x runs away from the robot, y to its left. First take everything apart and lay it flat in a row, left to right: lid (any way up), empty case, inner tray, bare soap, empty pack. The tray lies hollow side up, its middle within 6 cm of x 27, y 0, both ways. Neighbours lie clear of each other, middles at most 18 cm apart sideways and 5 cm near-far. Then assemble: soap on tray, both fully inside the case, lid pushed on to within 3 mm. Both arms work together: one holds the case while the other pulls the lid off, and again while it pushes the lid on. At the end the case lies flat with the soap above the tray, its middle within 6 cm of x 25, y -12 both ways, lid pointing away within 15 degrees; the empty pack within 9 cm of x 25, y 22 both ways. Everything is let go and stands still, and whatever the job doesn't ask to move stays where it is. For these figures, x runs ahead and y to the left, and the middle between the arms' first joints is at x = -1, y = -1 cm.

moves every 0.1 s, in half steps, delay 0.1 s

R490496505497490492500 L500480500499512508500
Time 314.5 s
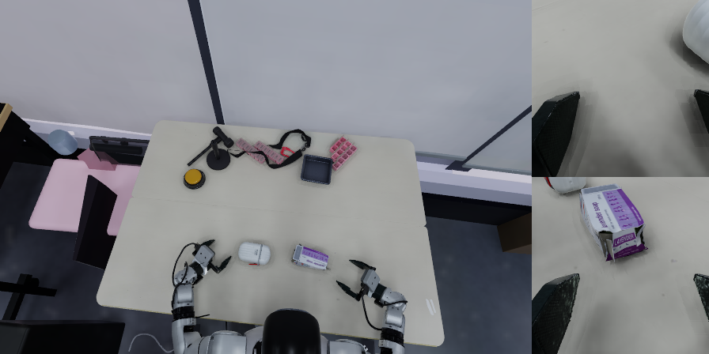C565 R564765288426535557562503579082e579739220 L462774310562545564573498431082e442742237

R479492512493480487500 L500460498495526514500
R471490515490472481500 L504446498494534521500
R469492513488472479500 L510446497494536519500
R471496511488472479500 L518458494494536519500
R471494511488472479500 L522468494492536519500
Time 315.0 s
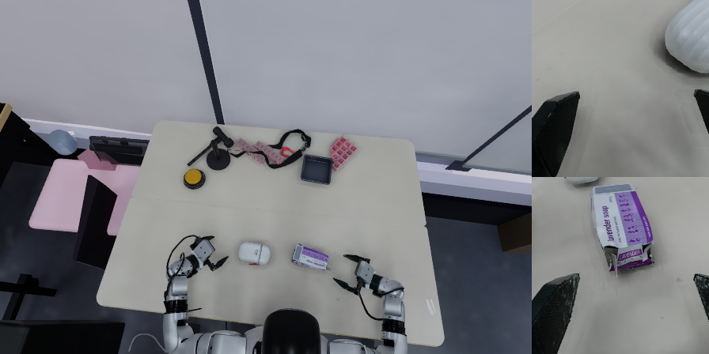C565 R558763292422547541547500588082e583736227 L462764310567557548555505417082e437736242

R475496508490476481500 L529482491492536519500
R480498506490480483500 L529490491492536521500
R486500503493486489500 L531496491492536523500
R492498505495490490500 L531496491492536523500
R498500502497494494500e509482511 L531498489492536523500
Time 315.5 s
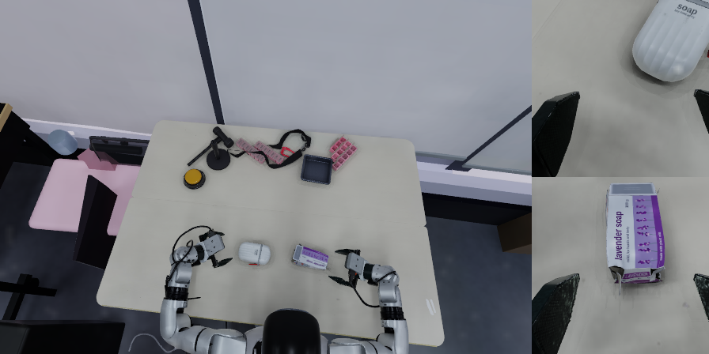C565 R554762293422556528534501594082e585734233 L469761309569567527532506405082e436731250

Re511482507 L529498489492536523500
L527496489492534525500
R498496504 L527496491494534525500e508468541
R501494506 L516498495495522516500e503470528
R503494506 L513500493495520514500
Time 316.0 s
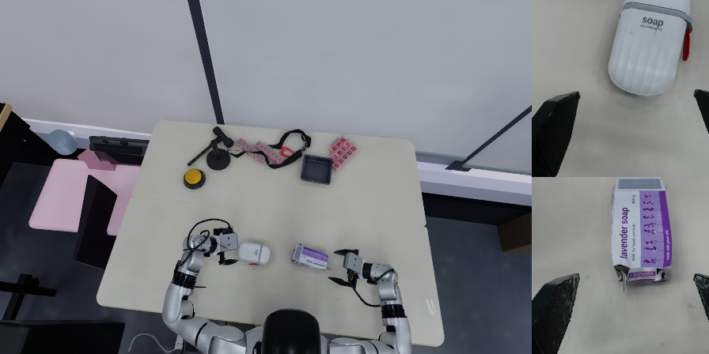C565 R554762293422558525532502595082e586732234 L476760307560580505503505400082e438726259

R500496504 L518498494495518511500
R502496502 L518494498497518512500
R500496502 L510498501497512510500
R500496502 L508496501497512508500e506476520
R500496502 L510494503499514508500e506470522
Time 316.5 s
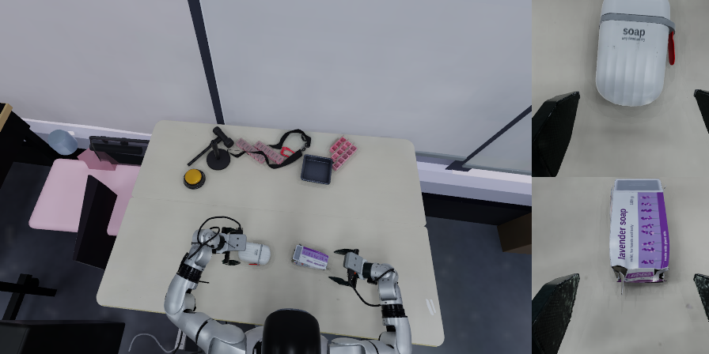C565 R554762293422558525532502595082e586731234 L479760305553584495490501401082e440723264

R500496502 L510494499497514506500
R502496502e506488501 L512498499496510504500
Re506488501 L508494501498506504500
L506492503
L503492506e501486506
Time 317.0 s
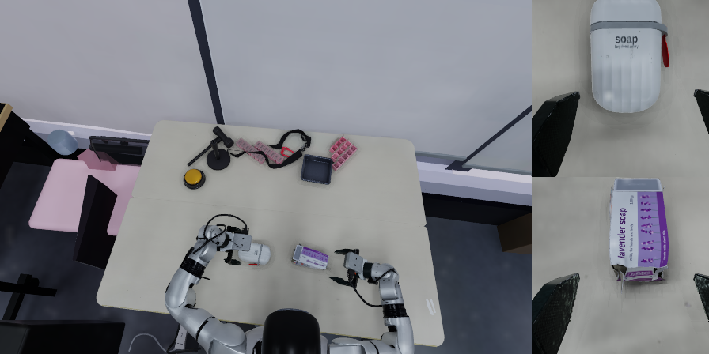C565 R554762293423558525532502595082e586730234 L481760304549586489482498402082e441720267

L503492508e500486504
L503492508
L505492506
L503488510
L503488510
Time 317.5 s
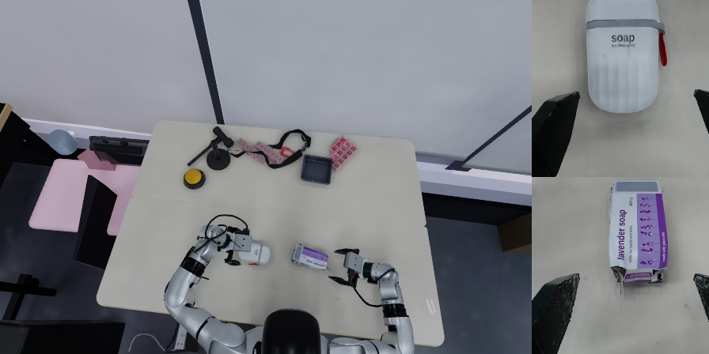C565 R554762293422558525532501595082e586730235 L481761304548587488481497402082e441719267

L503488510
L501488510
L501488508
L501490508
L503490510
L503490508
L503490508
L503490510
L503490508
L503490508
L503488510
L503490508
L503490508
L503490508
L501490510
L501490510
L501490508
L503490506
L503490506
L503492506
L501492508
L501492508
R484514505 L513518507
R473524511 L521538506
R471528509 L521542506
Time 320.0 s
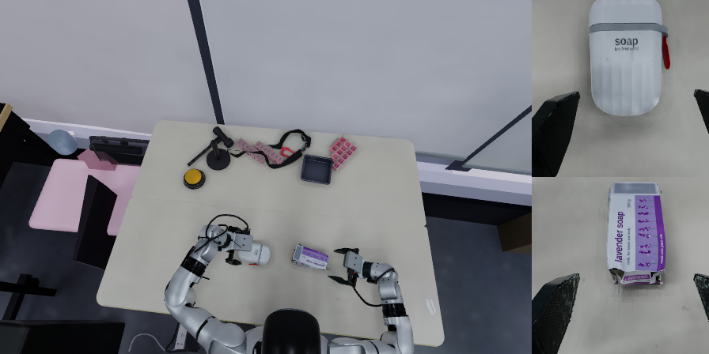C565 R553762294422557526532501595082e586731235 L483762304549586488481498402082e441720267

R470530507 L513536507
R471530509 L509530507
R471530509 L509528505
R480524504 L505518506e505498506
R482520502 L504512504502502502500e503494506
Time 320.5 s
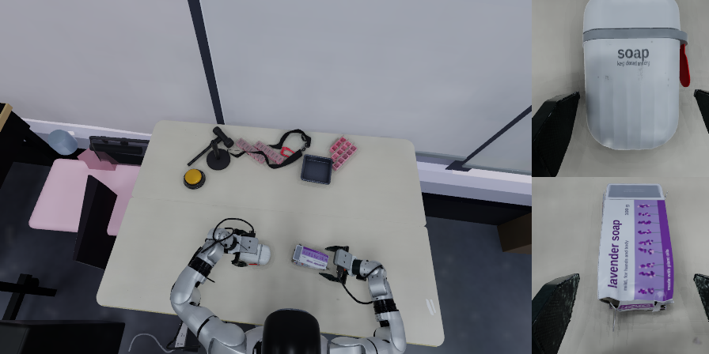C565 R546767297422557526532501595082e583734238 L486770304549587489481498402082e444724268

R484518501 L502508504
R482518502 L507506505
R484516501 L507504507
R486512501 L505500508
R488512501 L503498506
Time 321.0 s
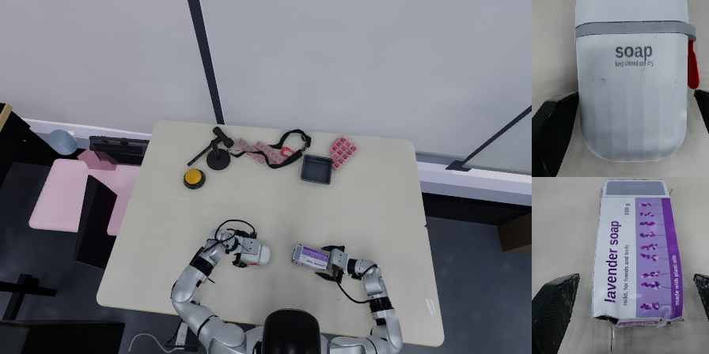C565 R544770298423558526532501595082e582736239 L486773304548587488480497402082e444724269

R486514501 L503496506
R488512499 L503496506
R490508497 L503496506
R494504497 L501496506
R494504497 L501496506
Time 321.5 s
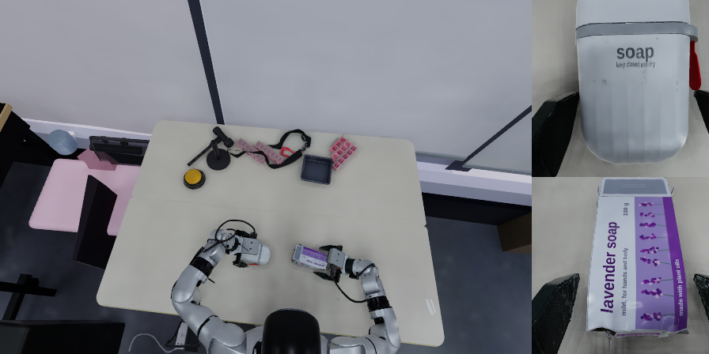C565 R543771298423558526533501595082e581737240 L486773304548587488480498402082e444724269

R494504497 L501496506
R494504497 L501496506
R494504497 L501496506
R494504497 L501496506
R496502496 L503496506
R496502498 L502498504
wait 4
R500500500500502500460 L500498502500498500460
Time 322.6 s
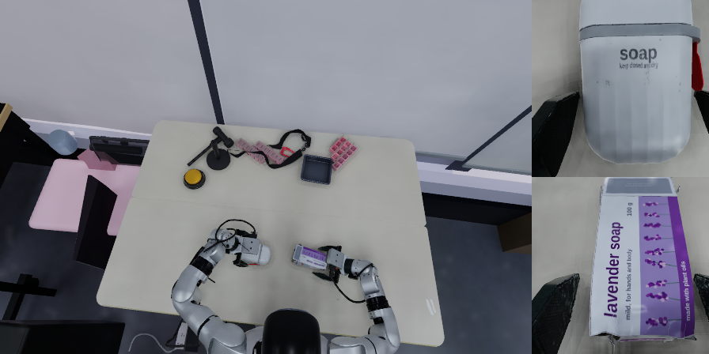C565 R542771298423558525532501595082e581737240 L487772304548587489480498402082e444724269

R500500500500502500460 L500498502500498500460
R500498500500502500460 L500498500500500500460
R502500498498500500460 L500498500500500500460
R502500498498500500460 L500498500500500500460
R502500498500500500460 L500498500500500500460
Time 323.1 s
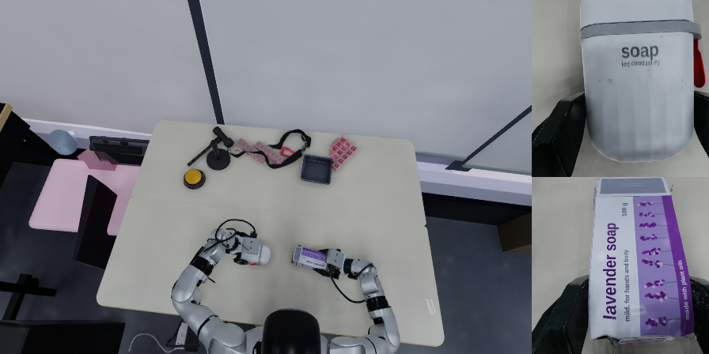C565 R542771298423558526532501595058e581737240 L487772305548587489481498402067e444724269

hold
hold
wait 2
R522482494500504500490 L502480502499498484490
R543464488498506498490 L502464502497496468490
R562464480498510498490 L504458500494496460490
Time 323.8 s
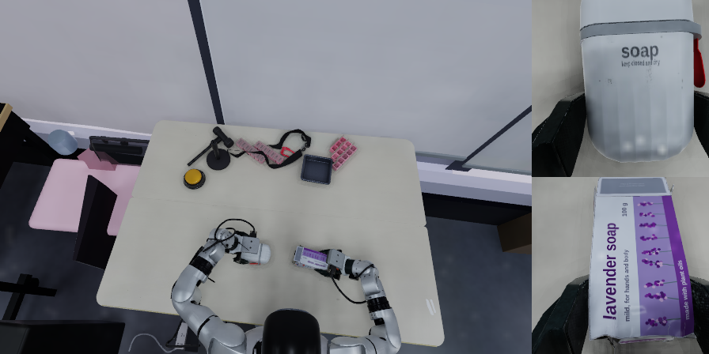C565 R546770297425560527534501594058e583735238 L487770305554583490482500402067e444724268

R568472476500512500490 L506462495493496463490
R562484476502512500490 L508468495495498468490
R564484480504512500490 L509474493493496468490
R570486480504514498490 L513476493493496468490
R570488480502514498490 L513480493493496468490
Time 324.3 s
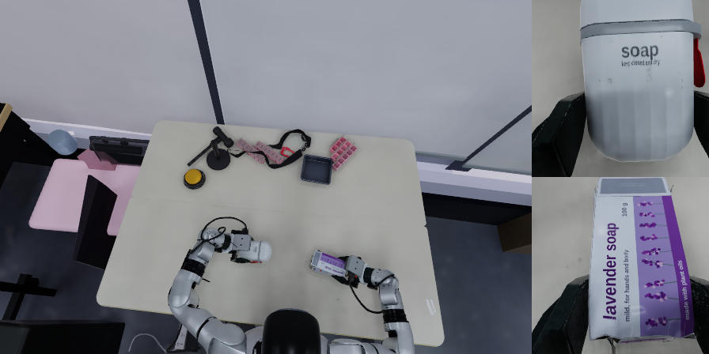C565 R559768291428562531542502591058e586731230 L488764305571569489484500401067e442724266

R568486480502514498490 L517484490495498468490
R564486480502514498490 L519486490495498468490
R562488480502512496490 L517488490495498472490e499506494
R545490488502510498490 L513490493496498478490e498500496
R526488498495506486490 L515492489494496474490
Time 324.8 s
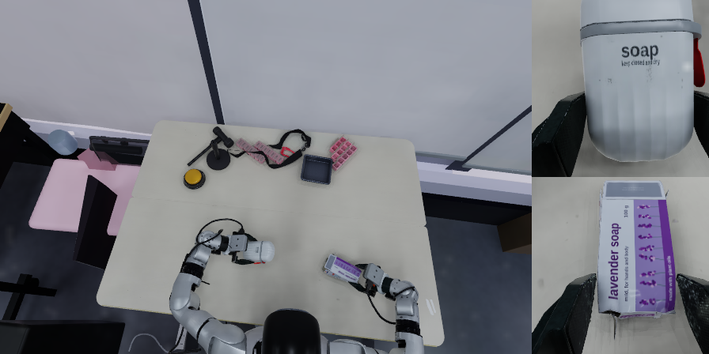C565 R573766285433564538550501587057e588726225 L492760303584552487485500401067e442728264

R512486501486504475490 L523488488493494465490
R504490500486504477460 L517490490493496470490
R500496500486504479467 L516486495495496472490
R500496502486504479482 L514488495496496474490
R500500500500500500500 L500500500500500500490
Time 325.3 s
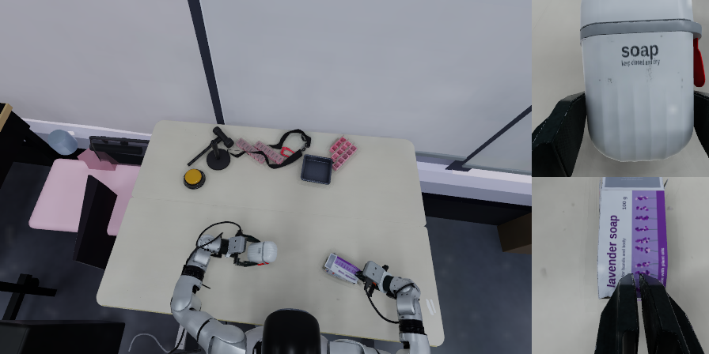C565 R574764285443575533551501586002e590721225 L495758302593536489488500401067e443730263

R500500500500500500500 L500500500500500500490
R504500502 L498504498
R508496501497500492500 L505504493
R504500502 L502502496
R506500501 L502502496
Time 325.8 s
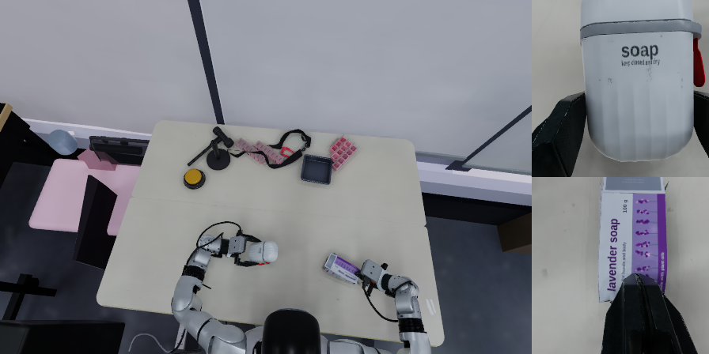C565 R573764286444576532550501586000e590720225 L496758302593535489488500401067e443730263

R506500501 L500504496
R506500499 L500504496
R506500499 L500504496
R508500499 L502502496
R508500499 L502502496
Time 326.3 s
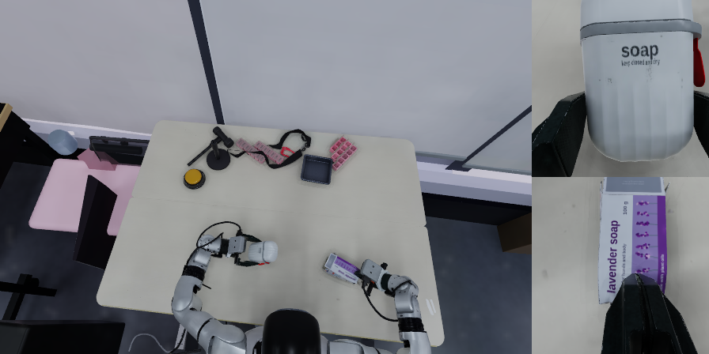C565 R573764286444576532550501587000e590720225 L496758302593535489488500401067e443730263

R508500499 L502502496
R508500501 L502502496
R508500501 L500502496
R508500499500504498540 L500502496
R508500499500504498540 L502502496
R508500499500502498540
R508500501500502498540
R508500501500502498538 L500502496
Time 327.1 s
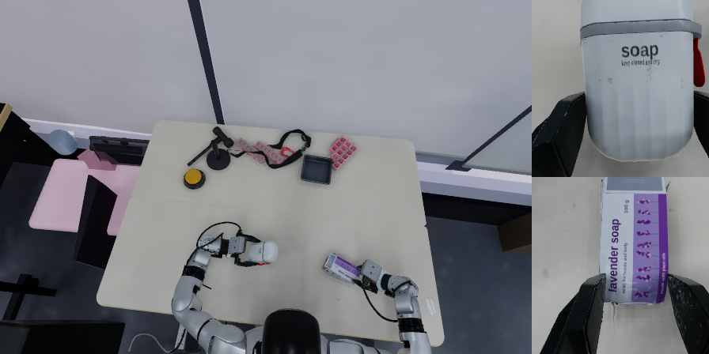C565 R573764285444577532550501586051e590720225 L496758302593535489488500401067e443730263

R506500501500502500524 L500502496
R506500501500502500508
R506500501
R506500501
R506500501
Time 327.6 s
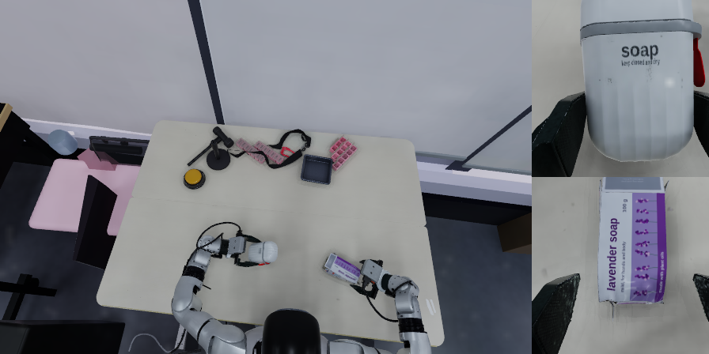C565 R573764286444577532551501586081e590720225 L496758302593534489488500401067e443730263

R498510504505502508500
R489520507509500515500
R488518505507500513500
R490520501507498513500
R490518501507498513500
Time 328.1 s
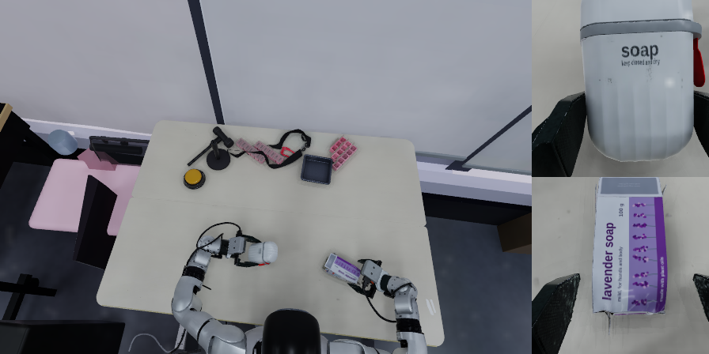C565 R572766287439570536551501586081e589725225 L496758301593534489488499401067e443730263

R490520501507500513500
R494514501505500510500
R492512501503498510500
R490514501505498510500
R490514501505498510500
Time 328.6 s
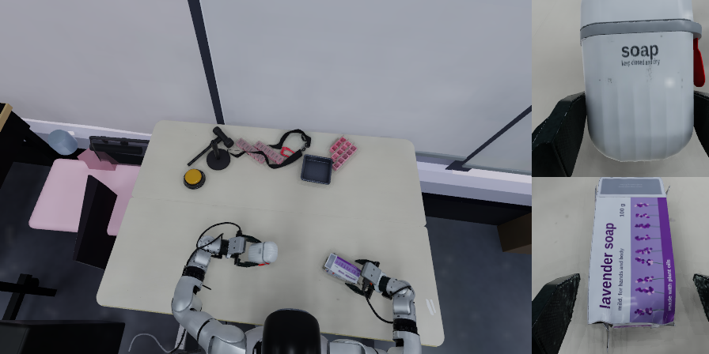C565 R570769288433563540551501586081e587729226 L496758301593534489488499401067e443730263

R492512499503498508500
R494510499503498506500
R494508499
R496506498
R496502498
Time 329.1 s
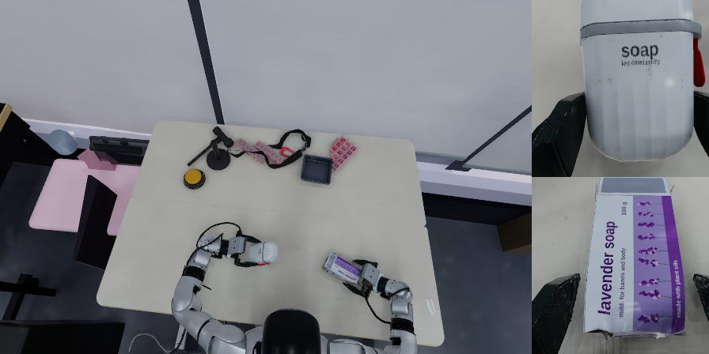C565 R569771288431559541551500586081e586731226 L496758301593534489488499401067e443730263

R496502498
R496500498
R496500498
R496500498
R496502498
R496502498
R496502498
R496502498
R496502498
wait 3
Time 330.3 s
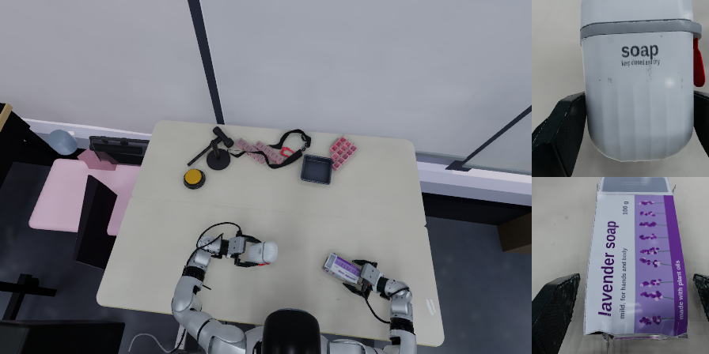C565 R569772288430559540551501586081e586731226 L496758301593534489488499401067e443730263

hold
R500498500500500502460
R500498500500500502460
R500500500500502500460
R500500500500502500460
R500498500500502500460
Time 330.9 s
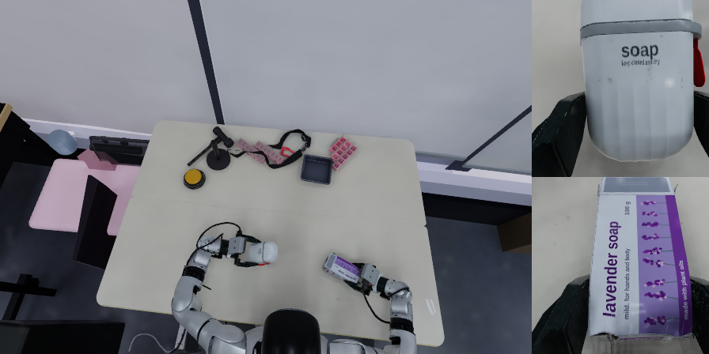C565 R569772287430559540550501587058e586732226 L496758301593534489488499401067e443730263

R500498498500500500460
R500498500
R502500500
hold
hold
